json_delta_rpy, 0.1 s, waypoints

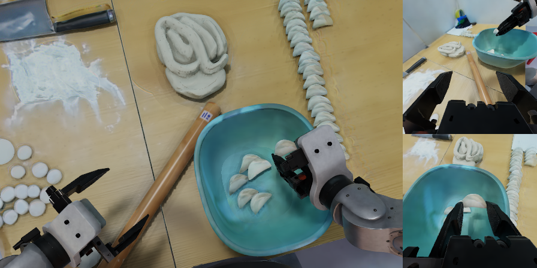R 206 -156 102, 72 23 -66, 25 -97 -7, 38. L 198 96 141, 45 -78 -44, -89 -45 -11, 82. Camera 114 5 723, 24 -6 -97, -26 -97 0

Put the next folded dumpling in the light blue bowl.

{"right": {"position": {"x": -9.3, "y": 9.3, "z": -13.9}, "rotation": {"roll": -0.7, "pitch": 3.5, "yaw": 1.9}, "grip": 0.44}, "left": {"position": {"x": 0.2, "y": -0.5, "z": 0.5}, "rotation": {"roll": -0.1, "pitch": -0.2, "yaw": -0.5}}}
